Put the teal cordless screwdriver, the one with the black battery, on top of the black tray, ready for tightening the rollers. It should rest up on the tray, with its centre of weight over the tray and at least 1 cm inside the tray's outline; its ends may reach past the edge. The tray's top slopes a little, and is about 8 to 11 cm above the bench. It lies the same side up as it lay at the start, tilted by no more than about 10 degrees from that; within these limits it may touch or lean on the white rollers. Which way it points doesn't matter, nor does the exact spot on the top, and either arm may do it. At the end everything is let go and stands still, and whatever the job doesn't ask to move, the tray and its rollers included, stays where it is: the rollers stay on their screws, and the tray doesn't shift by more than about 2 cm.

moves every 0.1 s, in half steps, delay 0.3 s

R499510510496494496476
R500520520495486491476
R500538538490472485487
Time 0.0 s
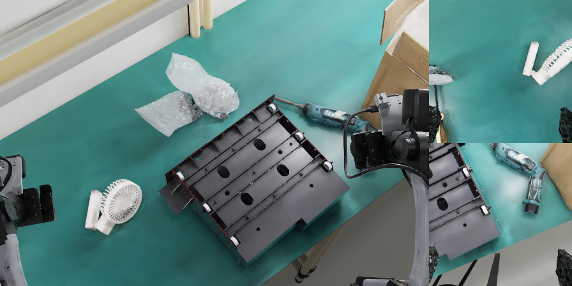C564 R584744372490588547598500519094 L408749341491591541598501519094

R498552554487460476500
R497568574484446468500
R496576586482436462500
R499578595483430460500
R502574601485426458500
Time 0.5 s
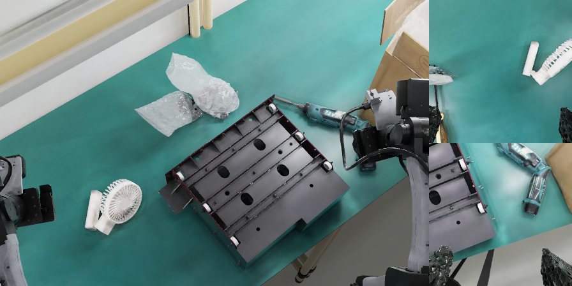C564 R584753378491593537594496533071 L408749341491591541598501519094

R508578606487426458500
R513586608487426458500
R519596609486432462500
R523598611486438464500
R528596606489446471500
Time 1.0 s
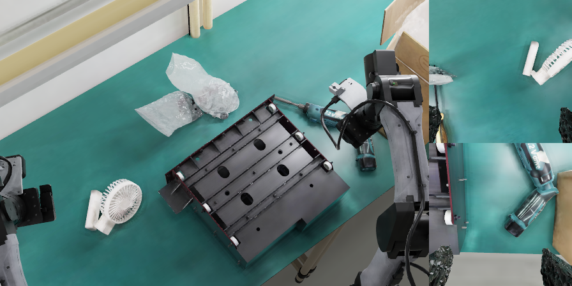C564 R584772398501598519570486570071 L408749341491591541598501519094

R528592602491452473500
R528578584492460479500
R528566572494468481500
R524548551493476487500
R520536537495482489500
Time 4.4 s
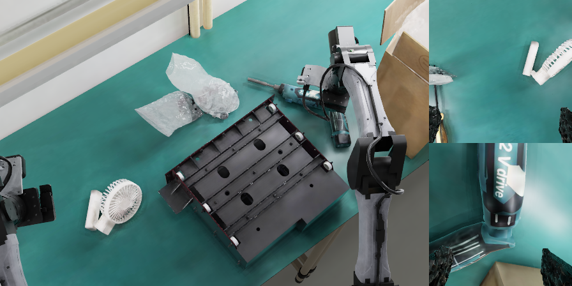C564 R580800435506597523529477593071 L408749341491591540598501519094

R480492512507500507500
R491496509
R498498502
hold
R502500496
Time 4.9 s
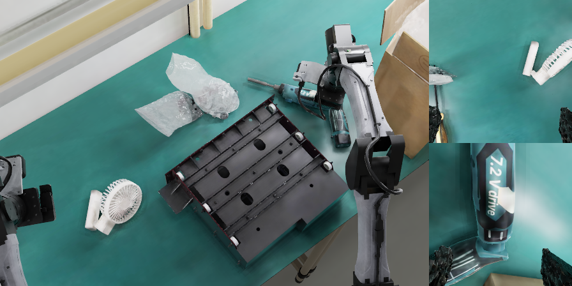C564 R576799438501596528530473591071 L408749341491591540598501519094

R503498494
R502496496
R502496496
R502494498
R502494498
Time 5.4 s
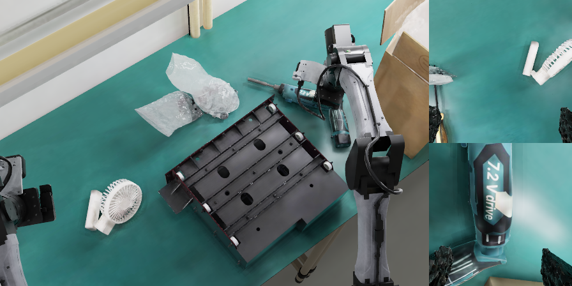C564 R576800438501596528531473591071 L408749341491591540598501519094

R502494498
R502494498
R502494498
R502494498
R502496498
R502494498
R502496498
R502496498
R500508502500500502500
R497520506499500506500
R495538511497500510500
R492556517497500512500
R489566521499500512500
R491578525497500508500
R495586522495500505500
R498584520495500505500
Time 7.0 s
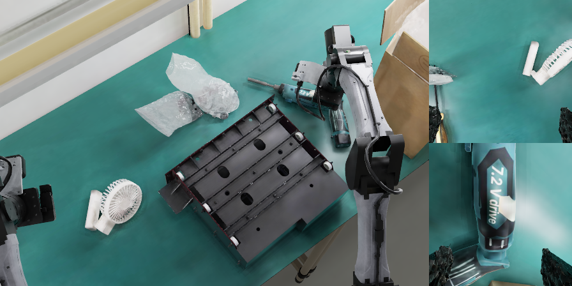C564 R575801439498596528531474592071 L408749341491591540598501519094

R498572518
R498562516
R498556514
R501554510
R501552506496502504500
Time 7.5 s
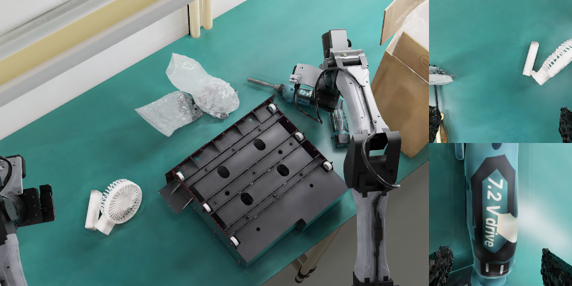C564 R574807441497596528531474592071 L408749341491591540598501519094

R501550506496502504500
R502550504496502504500
R501546506
R502542502
R502530502
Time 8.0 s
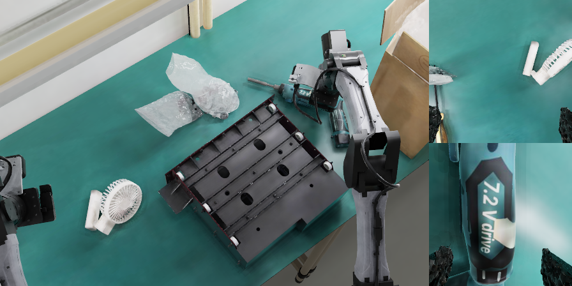C564 R574809442496596528531474592071 L408749341491591540598501519094

R504512500
R502498502
R502494502
R500494500
R500494500
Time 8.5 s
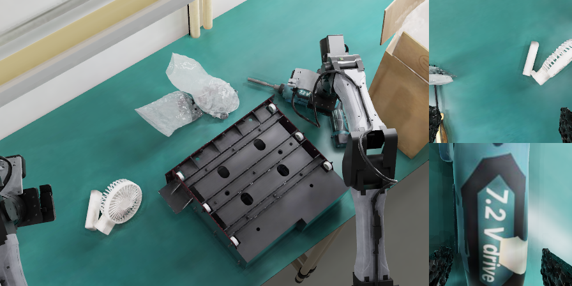C564 R574815442495596526532477592071 L408749341491591540598501519094

R500494498
R500494498
R500494498
R500494498
R500494500
R500494500
R500496500
R500494500
R500496500
R500494500
R500496500
R500496500
R500494500500500498460
R500496500500500498460
R500494502500500498460
R502494504502500498460
R501494506502500498460
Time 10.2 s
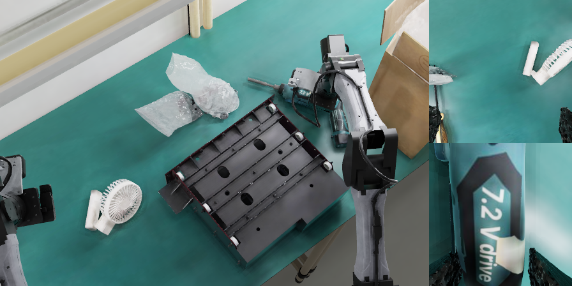C564 R574815441495597525532478592043 L408749341491591540598501519094

R501494506502500498460
R501494506
R501494506
R502494504
R502494504
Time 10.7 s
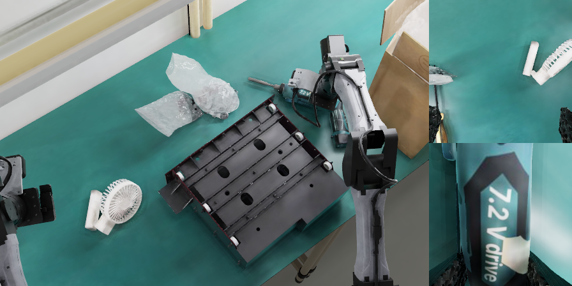C564 R574815441495597525532478592043 L408749341491591540598501519094

R502494504
R500494504
R500482502
R500470502
R500450498
R501436492504500500490
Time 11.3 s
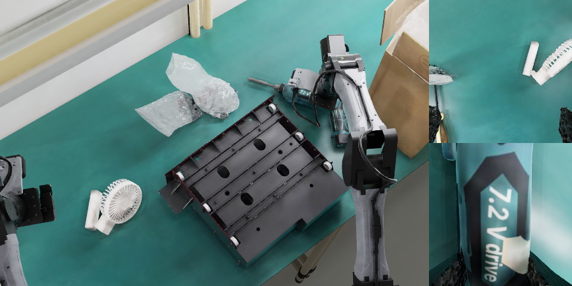C564 R574814442495597525532478592043 L408749341491591540598501519094

R502422484502502502490
R503406474
R500368468506504503490
R496352461508506503490
R489354438506510503490
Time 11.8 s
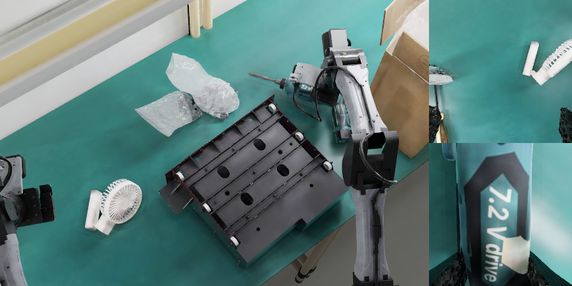C564 R574806441496597525532478592043 L408749341491591540598501519094

R481338423508510503490
R469342406512512503490
R450354391513512506490
R432392379511512505490
R421422388513512506490
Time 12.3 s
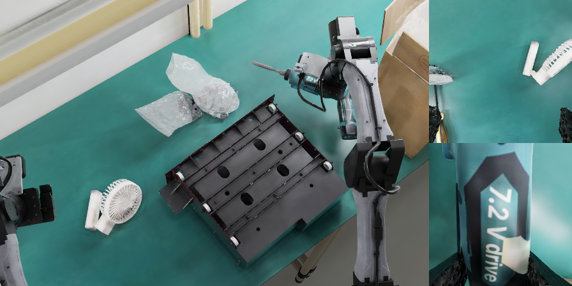C564 R573784431497596526538477590043 L408749341491591540598501519094

R419460398513512506490
R422482406515514506490
R425498415515516506490
R427504419517516506490
R432506432519516506490
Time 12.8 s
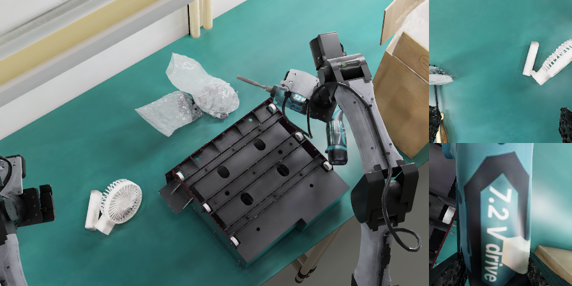C564 R559776408497597524540479589043 L408749341491591540598501519094

R439510438517516508490
R450510450517516508490
R457512459517514508490
R466510468515512506490
R469508474515510506490
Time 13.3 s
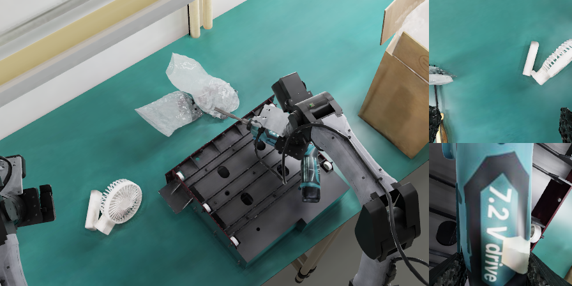C564 R546783390499597524544479587043 L408749341491591540598501519094

R478502483515508508490
R485498488515508508490
R495488495513506506490
R496482502513504506490
R498480502513502506490
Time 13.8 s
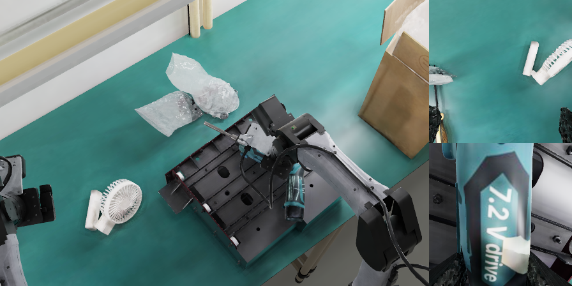C564 R540790384500597525548478585043 L408749341491591540598501519094

R498480500513502506490
R498480500511500505490
R498480498511500505490
R498482500510500503490
R498488500508500503490
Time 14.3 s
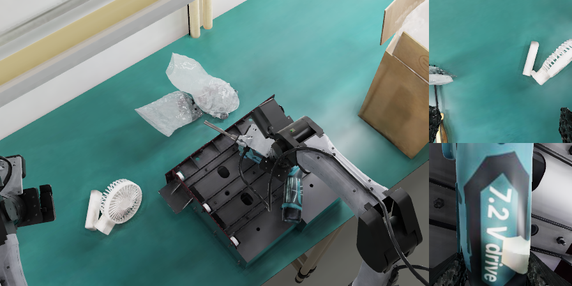C564 R540789384499596528549477584043 L408749341491591540598501519094

hold
R500504502
R500504502
hold
hold
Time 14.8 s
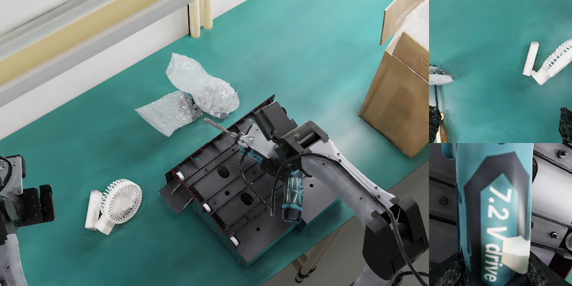C564 R540787383498595531550474583043 L408749341491591540598501519094

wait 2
R500508500
R500514500
R500518500
R500518500
R498518502
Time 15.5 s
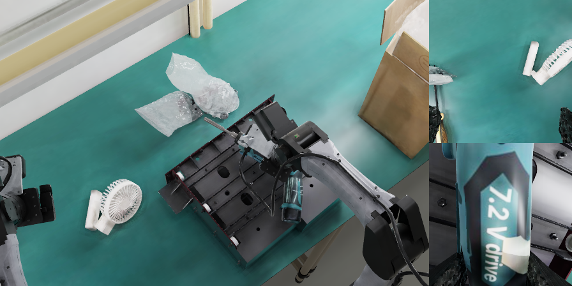C564 R540788383497595532550474583043 L408749341491591540598501519094

R498518504
R498518504
R498520504
R498522502
R498526502
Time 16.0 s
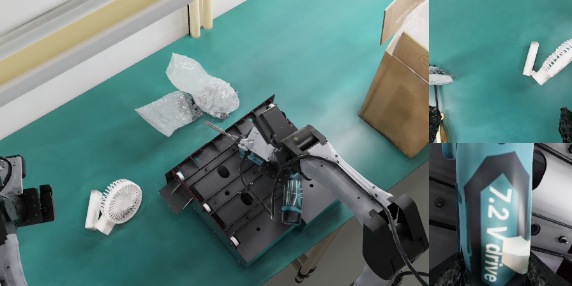C564 R540791383498595531550474583043 L408749341491591540598501519094

R498530502
R498536502
R498542502
R500500500500500500490
hold
